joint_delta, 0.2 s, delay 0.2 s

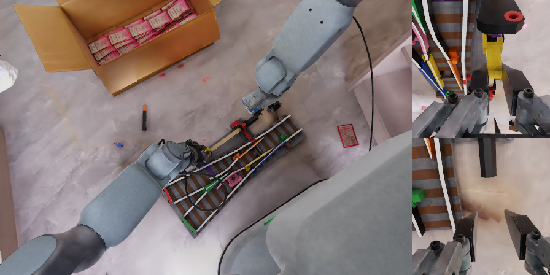R joints 29 80 -128 94 78 -31 -2, 340 -174 104, -1 -15 -99, 100 4 -1, 31. L joints 6 -39 80 -96 145 -17 -18, 322 84 112, 3 -50 -87, 100 6 0, 14. Camera 151 199 1089, 21 -14 -97, -55 -84 0

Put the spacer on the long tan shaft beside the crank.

R500500500500500500500501 L501496502508498502503486
